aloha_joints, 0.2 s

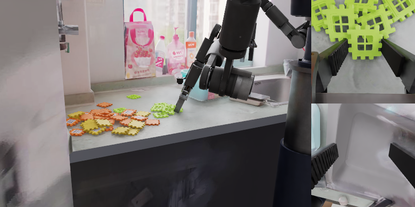R joints -57 64 90 -102 34 134 12, 466 -414 138, -1 4 -100, -4 -100 -4, 75. L joints -108 -105 155 -87 14 111 -94, 476 124 13, 33 23 -92, 55 -84 -1, 54. Camera -306 1113 409, 65 -71 -29, -74 -67 0
[-1.889, -1.831, 2.705, -1.517, 0.239, 1.945, -1.636, 0.72, -0.992, 1.113, 1.565, -1.781, 0.595, 2.338, 0.210, 1.00]

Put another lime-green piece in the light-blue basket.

[-1.897, -1.835, 2.704, -1.546, 0.235, 1.980, -1.629, 0.51, -0.992, 1.113, 1.565, -1.781, 0.595, 2.338, 0.210, 1.00]
